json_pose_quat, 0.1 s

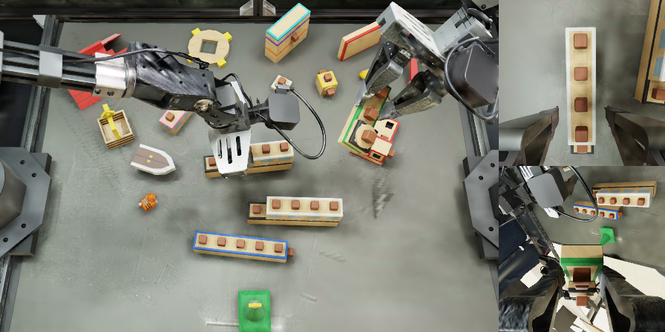R 37 -141 307, -35 59 -73, -28 -81 -52, 31. L 80 28 74, 4 -25 -97, -99 -11 -1, 47. Camera -267 12 839, 38 0 -92, 1 -100 0
{"right": {"position": [0.037, -0.141, 0.307], "rotation": [0.299, -0.927, 0.080, 0.213], "gripper": 0.031}, "left": {"position": [0.080, 0.028, 0.074], "rotation": [0.083, 0.738, -0.662, 0.100], "gripper": 0.047}}

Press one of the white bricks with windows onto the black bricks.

{"right": {"rotation": [0.298, -0.927, 0.080, 0.213], "gripper": 0.000}, "left": {"position": [0.077, 0.038, 0.111], "rotation": [0.083, 0.741, -0.659, 0.101], "gripper": 0.054}}
